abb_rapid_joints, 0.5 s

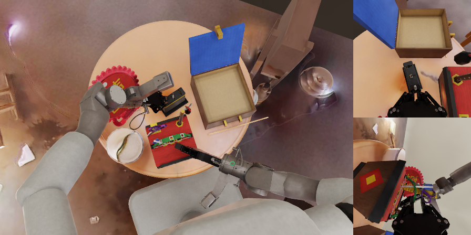R joints -15 39 -50 -90 -86 10 -26, 273 -33 190, 68 71 -19, -1 28 96, 18. L joints -56 10 100 -41 -37 0 -41, 454 -47 119, -1 -63 -78, -100 2 0, 6. Camera 141 28 1176, 22 -8 -97, -35 -94 0
T_ROB_R: MoveAbsJ [-15.1,39.5,-50.4,-89.8,-86.5,10.0,-26.4], vmax, fine, tool0;
T_ROB_R: g_MoveTo 18.1;
T_ROB_L: MoveAbsJ [-55.8,9.7,100.0,-40.6,-37.4,0.4,-40.5], vmax, fine, tool0;
T_ROB_L: g_MoveTo 5.6;

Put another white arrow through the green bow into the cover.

T_ROB_R: MoveAbsJ [-20.3,50.5,-48.6,-93.0,-95.7,21.1,-32.9], vmax, fine, tool0;
T_ROB_R: g_MoveTo 18.9;
T_ROB_L: MoveAbsJ [-62.1,18.4,98.5,-58.4,-39.2,9.9,-39.4], vmax, fine, tool0;
T_ROB_L: g_MoveTo 0.0;
